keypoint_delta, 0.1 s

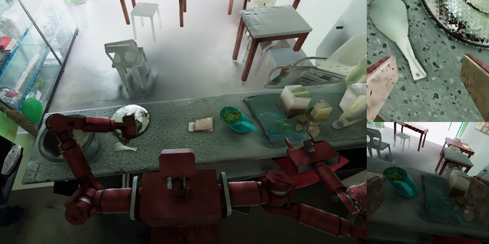R 444 704 375, -5 35 94, 94 -29 16, 74. L -339 1030 559, -22 96 16, 59 0 80, 55. Camera 1124, -2 84 55, 100 2 0

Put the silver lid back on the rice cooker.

R500500500504499501496501499 L477472537528501493506502527
